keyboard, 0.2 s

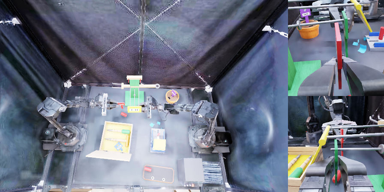R -4 1073 410, -100 9 -1, 0 5 100, 4. L -121 1069 428, 100 8 2, 2 0 -100, 4. Camera 1229, 5 91 42, 100 -5 0

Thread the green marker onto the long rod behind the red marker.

R> f1 w18 k1 e2 x4 L> x4
